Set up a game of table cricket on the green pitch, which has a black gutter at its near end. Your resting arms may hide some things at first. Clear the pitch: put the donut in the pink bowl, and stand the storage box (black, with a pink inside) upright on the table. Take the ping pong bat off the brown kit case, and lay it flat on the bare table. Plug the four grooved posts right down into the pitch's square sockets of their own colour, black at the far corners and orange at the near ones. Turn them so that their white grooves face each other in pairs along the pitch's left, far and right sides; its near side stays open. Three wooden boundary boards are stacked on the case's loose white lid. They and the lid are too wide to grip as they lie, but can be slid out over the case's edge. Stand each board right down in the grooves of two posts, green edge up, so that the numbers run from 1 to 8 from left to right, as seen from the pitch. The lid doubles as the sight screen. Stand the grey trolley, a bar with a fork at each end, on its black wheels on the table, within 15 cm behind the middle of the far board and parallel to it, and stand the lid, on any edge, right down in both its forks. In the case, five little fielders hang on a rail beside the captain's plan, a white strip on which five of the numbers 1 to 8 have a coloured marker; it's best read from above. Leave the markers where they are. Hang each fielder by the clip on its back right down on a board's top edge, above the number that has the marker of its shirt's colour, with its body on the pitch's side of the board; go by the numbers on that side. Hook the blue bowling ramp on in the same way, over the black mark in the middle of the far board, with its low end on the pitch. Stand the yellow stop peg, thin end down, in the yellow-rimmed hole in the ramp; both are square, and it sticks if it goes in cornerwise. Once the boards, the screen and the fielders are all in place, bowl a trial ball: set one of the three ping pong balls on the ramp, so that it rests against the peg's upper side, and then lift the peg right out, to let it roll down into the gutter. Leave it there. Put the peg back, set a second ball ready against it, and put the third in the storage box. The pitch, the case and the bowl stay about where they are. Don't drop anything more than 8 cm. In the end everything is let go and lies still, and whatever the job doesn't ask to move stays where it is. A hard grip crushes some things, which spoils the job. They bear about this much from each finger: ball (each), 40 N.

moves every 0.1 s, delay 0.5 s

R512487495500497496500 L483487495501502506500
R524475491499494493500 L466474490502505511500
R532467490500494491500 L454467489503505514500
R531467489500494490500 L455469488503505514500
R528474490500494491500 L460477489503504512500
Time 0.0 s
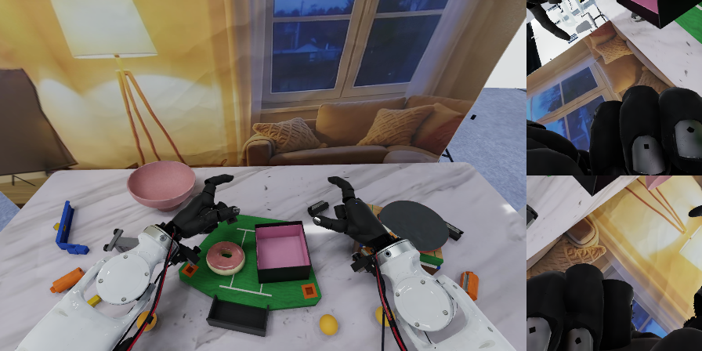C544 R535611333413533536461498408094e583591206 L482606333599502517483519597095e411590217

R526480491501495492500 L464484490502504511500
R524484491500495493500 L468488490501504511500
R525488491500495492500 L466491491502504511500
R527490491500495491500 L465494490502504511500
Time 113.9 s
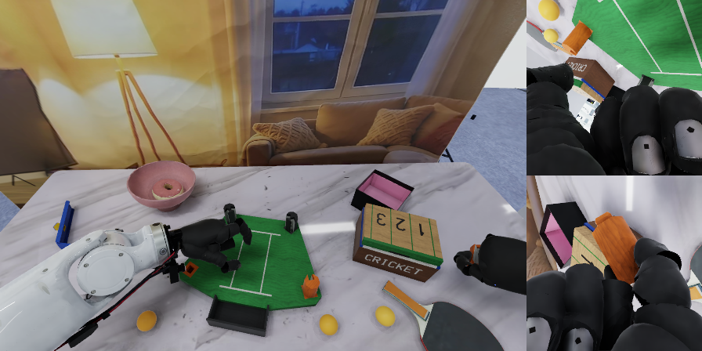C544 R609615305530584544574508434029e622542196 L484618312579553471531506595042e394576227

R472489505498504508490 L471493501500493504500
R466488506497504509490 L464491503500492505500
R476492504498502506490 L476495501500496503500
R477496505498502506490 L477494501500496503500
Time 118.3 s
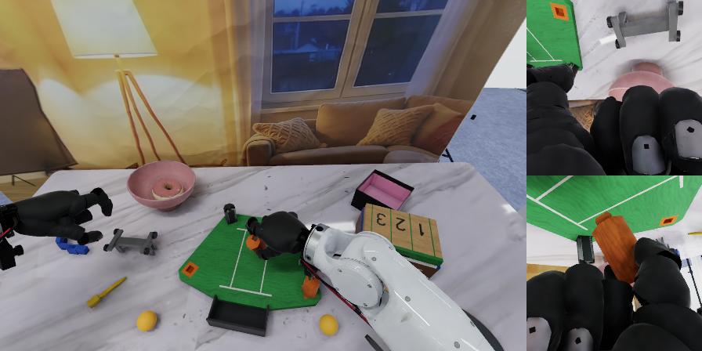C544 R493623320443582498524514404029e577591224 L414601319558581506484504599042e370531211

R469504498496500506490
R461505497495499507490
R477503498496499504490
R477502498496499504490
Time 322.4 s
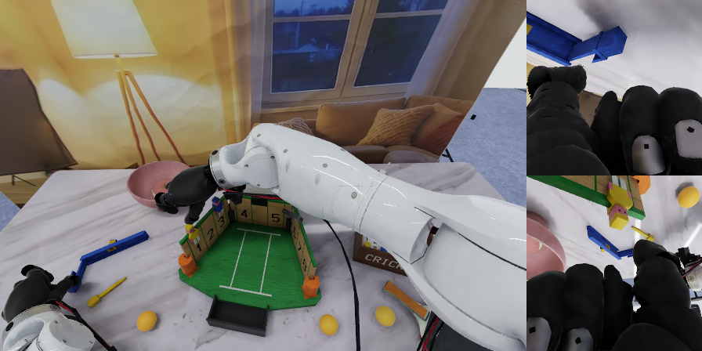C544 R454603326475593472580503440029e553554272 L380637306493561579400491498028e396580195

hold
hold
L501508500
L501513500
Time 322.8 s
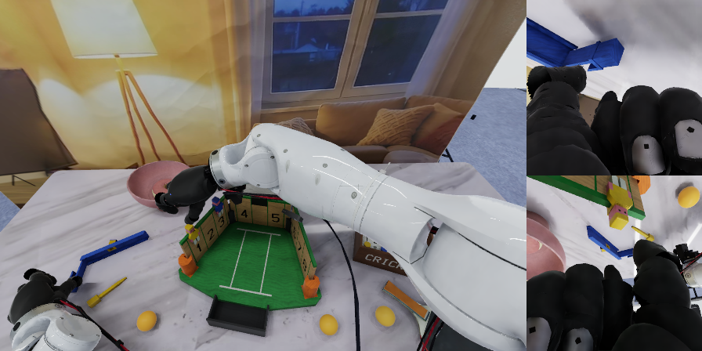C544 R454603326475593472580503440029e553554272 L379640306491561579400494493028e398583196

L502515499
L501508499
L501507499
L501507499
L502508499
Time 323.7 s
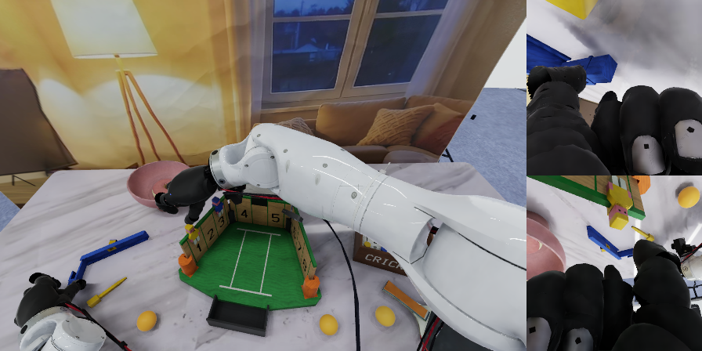C544 R454603326475593472580503440029e553554272 L380645306491561579400495493028e400584197

L501502499
hold
hold
L501501500500500500470
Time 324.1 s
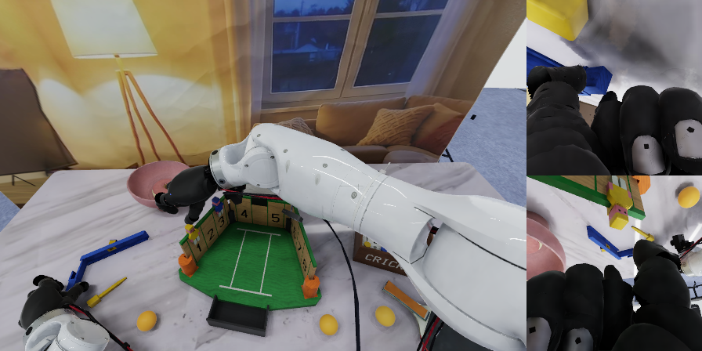C544 R454603326475593472580503440029e553554272 L380648306491561578400495493028e401585198

L501501500500500500470
L501500500500500500489
L501500500500500500489
L500501500500500500489
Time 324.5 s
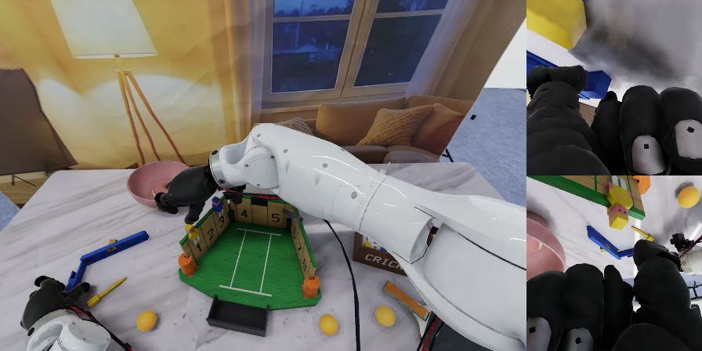C544 R454603326475593472580503440029e553554272 L380648305491561578400495493028e402585198

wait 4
R513499500497503504500 L503485501500501499490
R525499500494506507500 L505470502501502499490
R531501501494507506500 L503463503502503499490
R519500498496504504500 L501476501
R515499498497504504500 L503482501502504499490
R515498498497504504500 L506484502502505498490
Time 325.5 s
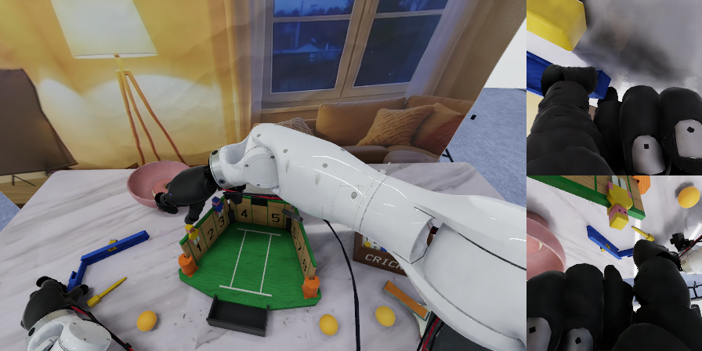C544 R455602326473592471579504439029e556554271 L381647305492562578400496493014e401584197

R516500499498504503500 L506483503502504499490
R512499499498503502500 L505486503502504499490
R509499499498502502500 L503489502502503499490
R508499500499502502500 L502490501501502499490
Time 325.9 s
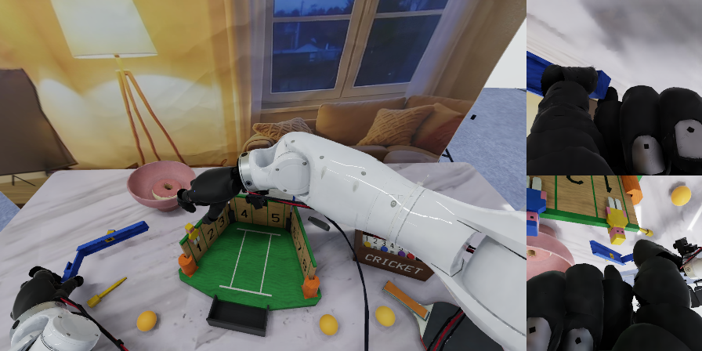C544 R465602326464587467574505433029e566557269 L383637306497560580400499497014e397581195

R507500500499502502500 L502491501501502499490
R506500500498502502500 L501492501501502500490
R506499500 L502492501501502500490e491492502
R507499500499502501500 L502492502501502500490e491491502
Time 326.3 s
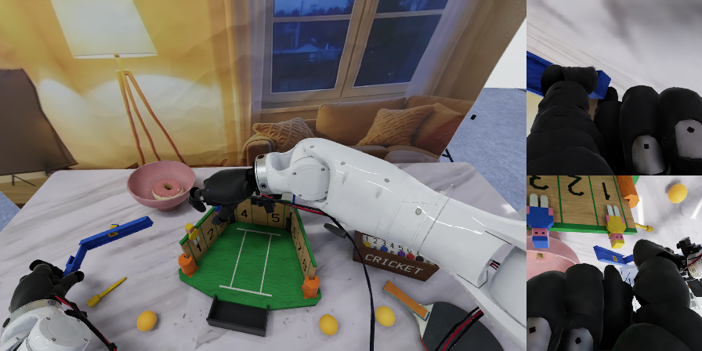C544 R471602326460585466570505429029e572559266 L386632308503558581400501503014e394578193

R504499499 L501494502
L500497501
hold
hold
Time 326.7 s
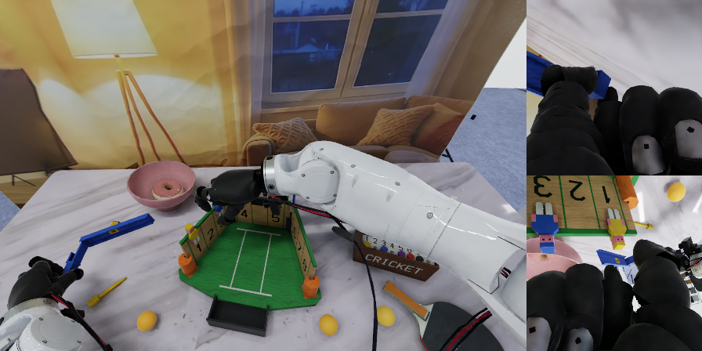C544 R473602326457583466569506427029e574560265 L388629308506557582400503505014e392576193

hold
hold
R515499500498504503500 L508488503502505498490
R530499500496508505500 L517476506504510496490
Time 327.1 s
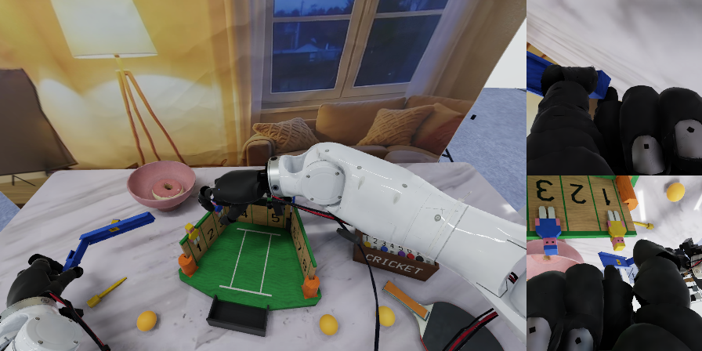C544 R474602325456583466568506427029e577560264 L388628308507557582400502507014e390574193

R538501500495510505500 L518471507504511496490
R535499497495510505500 L517478507503511497490
R535499497496510504500 L517483507503512498490
R536499498496509504500 L517485506502512498490
R536499498497509503500 L517487506502513499490
R536499498498510502500 L517489507502513499490
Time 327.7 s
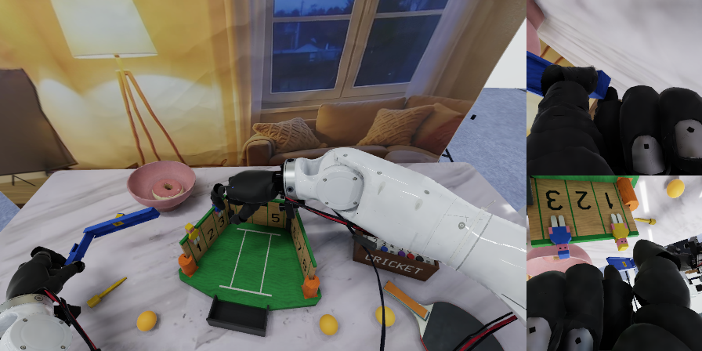C544 R484601326448579467560506420029e584561259 L394620310519553583402507518014e386569192

R535498497497510502500 L516492506502512499490
R536499497497510501500 L517491507502512500490
R536499498498510500500 L517492507501512500490
R536498498499510500500 L517491507502513499490
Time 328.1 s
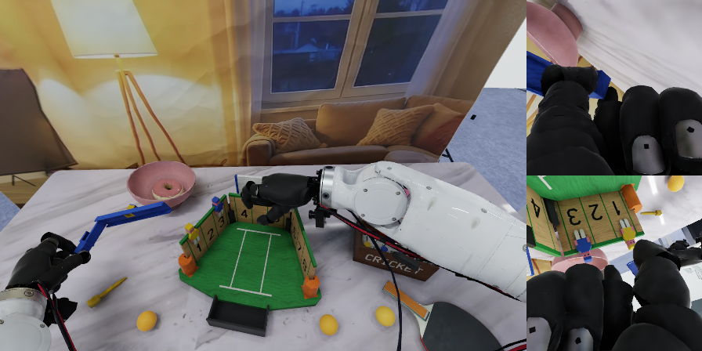C544 R499600325439574471547504412029e596561251 L402614313536549580407509536014e381562193

R536498498499509499500 L516491508502513500490
R536499497499509498500 L515493507501512502490
R535498498499509498500 L516493508501512502490
R535498497499509498500 L516494508500512503490
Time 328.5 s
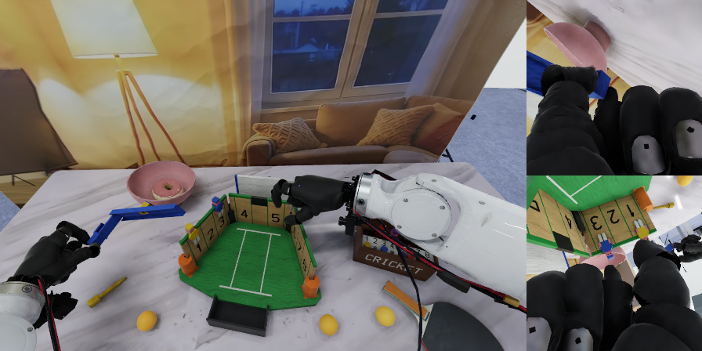C544 R513600324434572478533502406029e606558241 L409611316550546573415510552014e377556196

R536498498500509497500 L515494508500512504490
R536499498500508496500 L515494508501512504490
R535498498500507495500 L515495508501511505490
R535498498500507495500 L515495508500511505490
